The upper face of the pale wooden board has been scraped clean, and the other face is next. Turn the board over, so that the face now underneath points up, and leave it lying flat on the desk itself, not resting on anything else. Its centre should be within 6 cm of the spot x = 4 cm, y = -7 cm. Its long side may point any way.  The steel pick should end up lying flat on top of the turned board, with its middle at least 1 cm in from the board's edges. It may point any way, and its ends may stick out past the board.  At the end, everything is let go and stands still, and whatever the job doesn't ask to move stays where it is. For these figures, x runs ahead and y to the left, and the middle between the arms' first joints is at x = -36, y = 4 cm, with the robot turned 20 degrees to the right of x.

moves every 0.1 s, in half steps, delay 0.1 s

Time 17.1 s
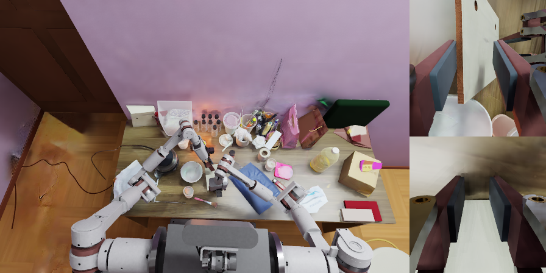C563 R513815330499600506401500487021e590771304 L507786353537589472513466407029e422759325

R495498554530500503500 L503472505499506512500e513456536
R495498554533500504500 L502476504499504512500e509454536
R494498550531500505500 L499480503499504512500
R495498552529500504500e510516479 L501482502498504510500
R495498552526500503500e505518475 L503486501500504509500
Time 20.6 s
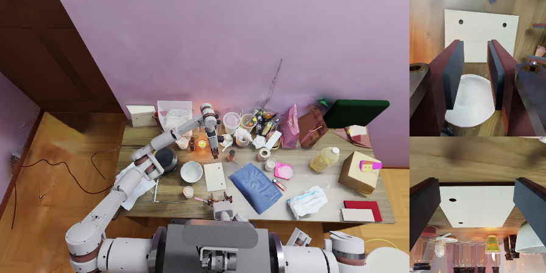C563 R515811324492576565401500487060e596792253 L510772362514597480521478405019e430730342

hold
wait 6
R510500506493498499500 L480506483500502504500
R521500510486498498500 L460514464502506508500
R532498515479500497500 L437526446501510511500
R538496514472498498500 L422532434500512513500
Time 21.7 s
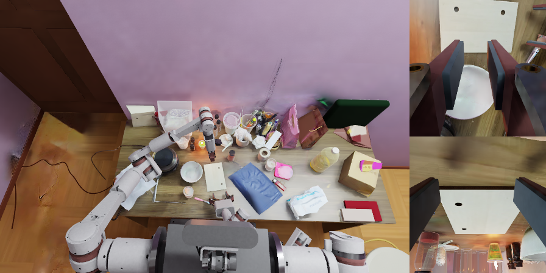C563 R518811324492581558401501486060e594791255 L505774358509598481518479404019e427734341

R538486513475500499500 L418534429500512513500e465564470
R537478506480502496500 L419534431500514513500e472572462
R533472499480502496500 L420534426502514513500
R533468495481500498500 L419534427502512513500
R531470491484500499500e508488556 L416536426502512513500e469564455
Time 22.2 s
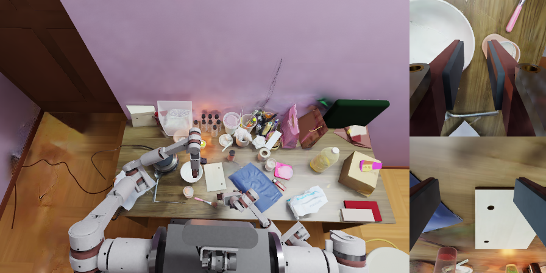C563 R528807325495592538401501485060e590789264 L483782339494598482509482402019e417748334

R529474490488502499500e518488558 L414536427503512514500e475572445
R533476490492500497500 L424542428502512513500
R532478484491500500500 L430546436502512513500
R530478480491500500500 L437564444502512513500e468562436
R530478476490500498500e514490533 L441580449501510511500e467572420
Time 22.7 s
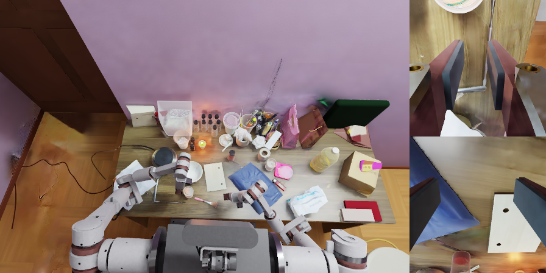C563 R536800320495596527401499485060e592787273 L462793322481597486500486401019e407761323

R521484480493500499500e517490534 L461568457498506505500
R515490490 L474548475500504504500
R506496495 L488524490e498524470
L496508496e510520475
L504502496
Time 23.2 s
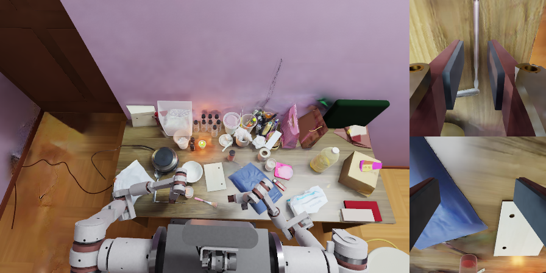C563 R540797317496597524401499485060e594786277 L454805315475596488496486401019e401772311

hold
hold
L494516501
L489532501499502498500
L486536498e489528456
L487536496e502536445
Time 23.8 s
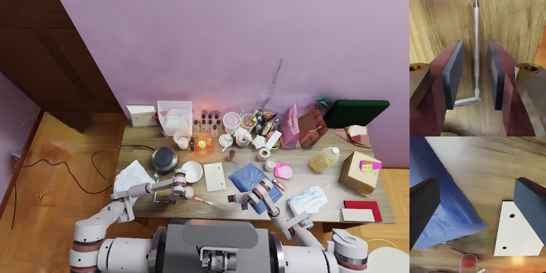C563 R540797317496597524401499485060e594786277 L453809316476596488495486401019e400773308

L496528491
L496516496
L497506499e511514477
Le514514479
L504502496
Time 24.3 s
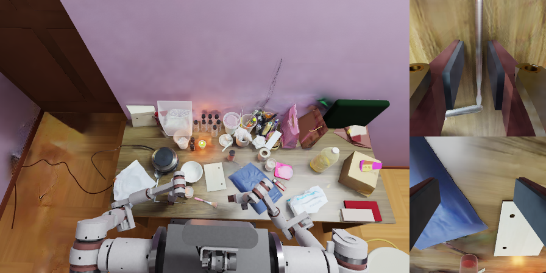C563 R540797317496597524401499485060e594786277 L452814315476596488495486401019e400778300

hold
hold
L500500500500500500486
L500500500500500500486
L500500500500500500492
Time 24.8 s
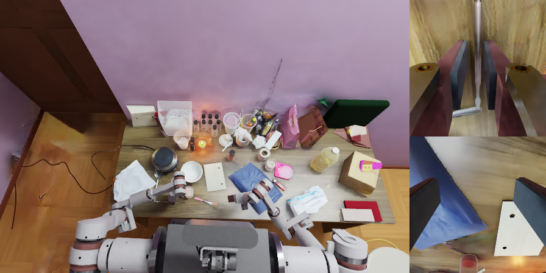C563 R540797317496597524401499485060e594786277 L452814315476596488495486401010e401779299

hold
hold
hold
L500500500500500500506
hold
L500486500
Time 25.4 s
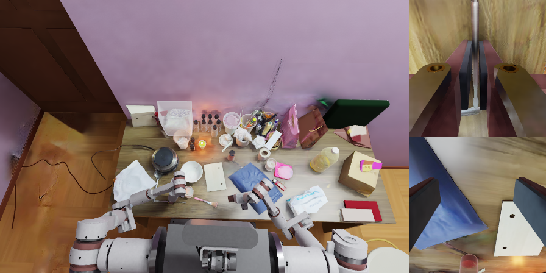C563 R540797317496597524401499485060e594786277 L452814315476596488495486401006e402779299

L498472501
L504442500496498500500e560510495
L510418497489498501500e589508498
L534416510492506497500
L546422526496514497500
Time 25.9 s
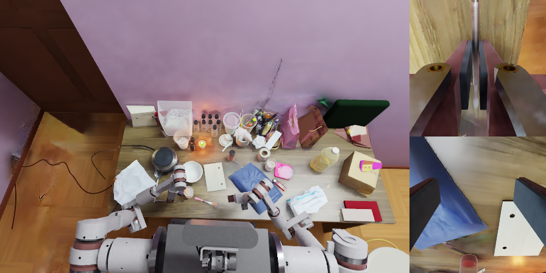C563 R540797317496597524401499485060e594786277 L453801314475595483495481402006e413779301

L566446543501528497500
L581470556505540497500
L586484560506548499500
L591490557506552499500
L590494556506552499500
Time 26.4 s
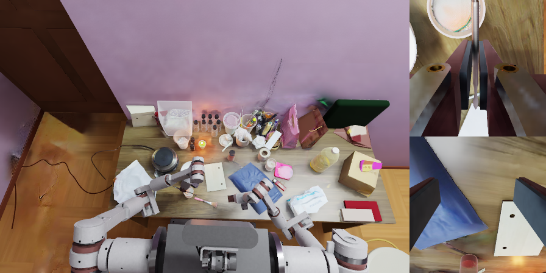C563 R540797317496597524401499485060e594786277 L472791326473596493462483409006e428767316

L590496556506552499500
L591504557504548500500e552454528
L594512558503544501500e566474503
L592526550502542499500
L586536547500540500500
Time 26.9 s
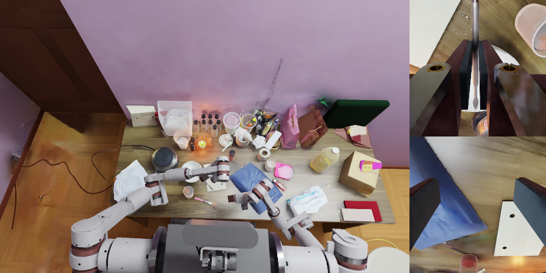C563 R540797317496597524401499485060e594786277 L497793342475596509424486436006e441756324

L564554535500530500500
L548568525500518500500
L529572513498510501500
L517566507500506500500
L506542504e509526469
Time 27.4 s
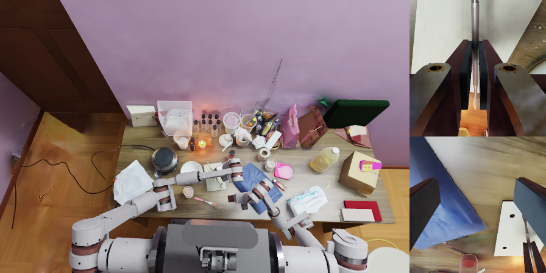C563 R540797317496597524401499485060e594786277 L511809350478596514412487453006e449758319

L501518497
L501506497
hold
Le505504493
Le505504493
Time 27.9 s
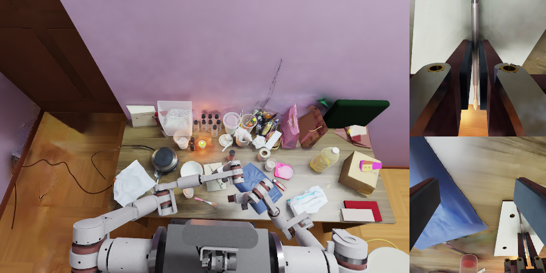C563 R540797317496597524401499485060e594786277 L511813350478596515412487454006e450761315

hold
hold
hold
L500500500500500500524
L500500500500500500524
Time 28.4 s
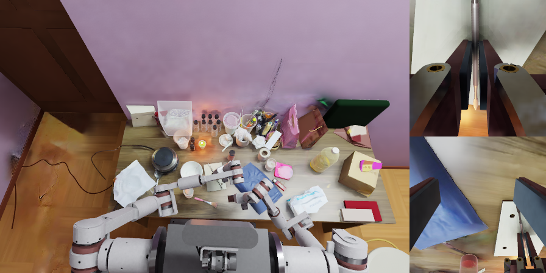C563 R540797317496597524401499485060e594786277 L511813350478596515412487454009e450761314

L500500500500500500518
hold
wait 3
L500496500
L500494500
L500474500
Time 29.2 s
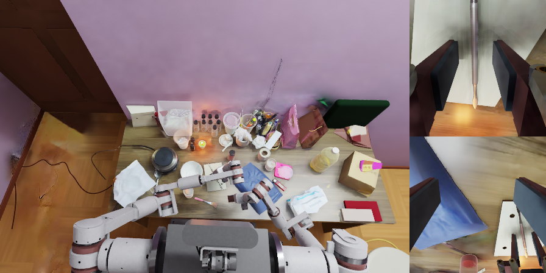C563 R540797317496597524401499485060e594786277 L511812350478596515412487454028e451761314

L500452500e521496492
L503428501e527488496
L503416496
L503432501
L504454503
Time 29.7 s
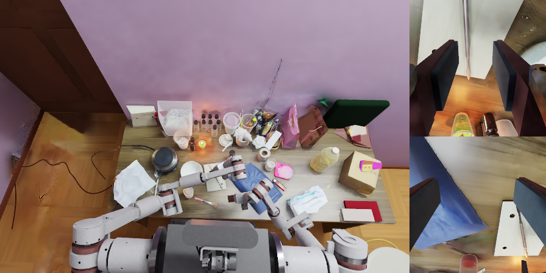C563 R540797317496597524401499485060e594786277 L511797350477596515412486454028e455758314

L501478502
L501494502
hold
hold
hold
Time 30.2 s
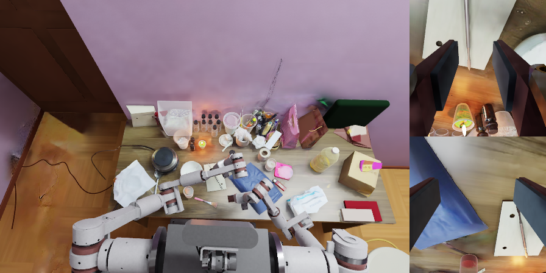C563 R540797317496597524401499485060e594786277 L511793350478596515412487454028e456756316

hold
hold
hold
hold
hold
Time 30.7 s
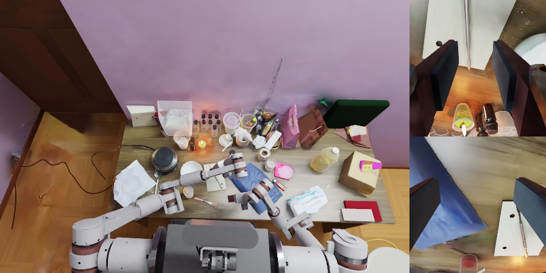C563 R540797317496597524401499485060e594786277 L511793350478596515412487454028e456756316

hold
hold
hold
hold
hold
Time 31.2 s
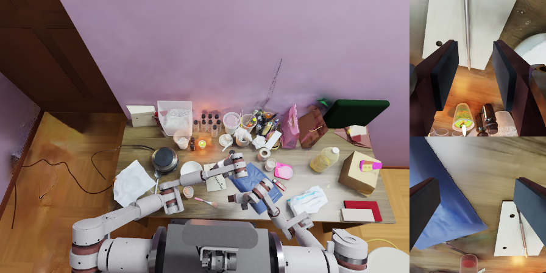C563 R540797317496597524401499485060e594786277 L511793350478596515412487454028e456756316

done
